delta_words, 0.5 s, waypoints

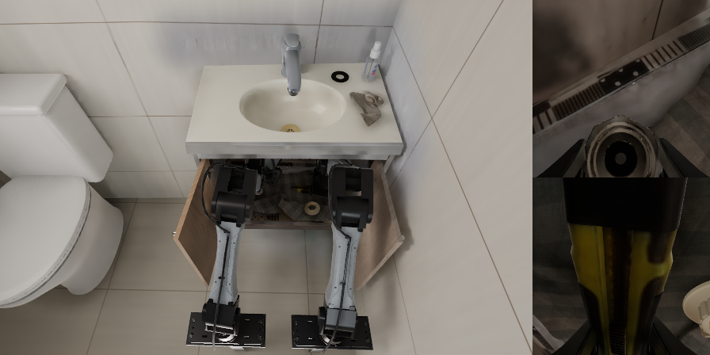R 161 943 601, -24 94 25, -16 22 -96, 31. L 17 937 690, 42 64 64, 84 0 -55, 45. Camera 1293, -2 82 57, 100 2 0

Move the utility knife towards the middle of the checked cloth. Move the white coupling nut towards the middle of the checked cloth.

R left 18 down 3 near 3 tipnear 1 ccw 3 close 11 L right 22 down 1 near 27 tipnear 1 close 7
